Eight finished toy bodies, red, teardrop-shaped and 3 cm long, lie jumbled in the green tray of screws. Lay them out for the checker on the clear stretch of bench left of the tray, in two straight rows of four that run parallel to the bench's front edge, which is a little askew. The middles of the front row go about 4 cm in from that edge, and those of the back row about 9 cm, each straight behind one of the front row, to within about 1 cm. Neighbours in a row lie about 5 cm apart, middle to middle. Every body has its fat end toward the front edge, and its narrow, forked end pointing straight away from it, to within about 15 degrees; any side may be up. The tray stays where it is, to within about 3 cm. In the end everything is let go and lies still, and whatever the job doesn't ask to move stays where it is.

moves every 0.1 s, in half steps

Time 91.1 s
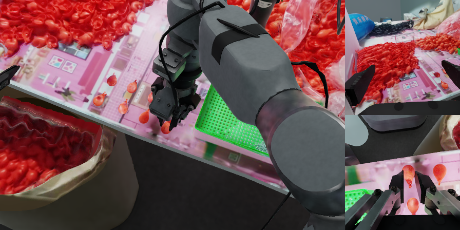C569 R497738333485596476413498549020e543627280 L427695358561526574577502436100e351704220

R497510499
hold
hold
hold
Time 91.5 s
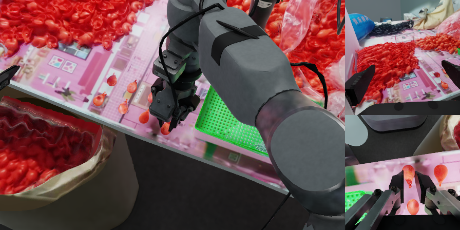C569 R497738333485596476413498548020e543628281 L427695358561526574577502436100e351704220

R498500501500500500514
R500498500500500500511
R501496502500500500507
R501496502
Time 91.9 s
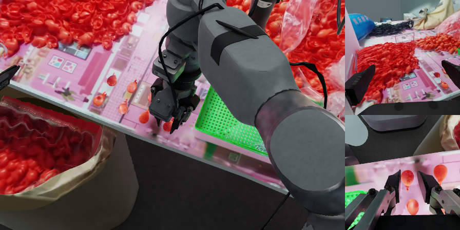C569 R497738333485596476412498548029e543628281 L427695358561526574577502436100e351704220

R504474509
R509452514e503488496
R492448535515498499531e508476489
R473458546528496502531
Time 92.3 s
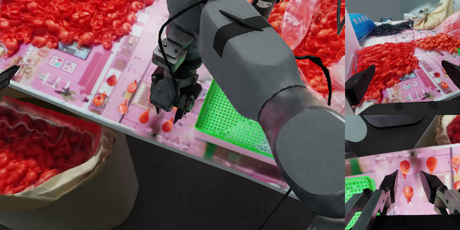C569 R496731338486597483412496547046e544625279 L427695358561526574577502436100e351704220

R464462541531494501522
R465464538530494499506
R463458539530492499540
R466456540530492499540e519490484
